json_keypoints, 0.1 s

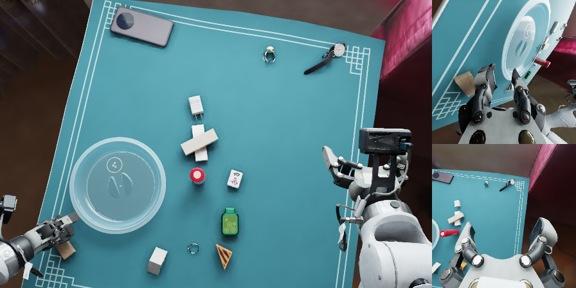R 454 -248 265, 79 12 -61, 14 -99 0, 121. L 217 318 57, 52 -43 -74, 57 -47 68, 32. Camera 305 -8 948, 16 3 -99, 17 -99 0
{"right": {"points": [359.6, -262.3, 337.4, 443.9, -178.7, 265.0, 464.2, -317.8, 264.6]}, "left": {"points": [154.1, 369.6, 145.8, 231.2, 305.7, 74.9, 201.9, 330.1, 39.9]}}

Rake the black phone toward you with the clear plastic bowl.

{"left": {"points": [161.9, 362.2, 134.5, 238.7, 298.8, 62.9, 210.2, 322.5, 29.0]}}
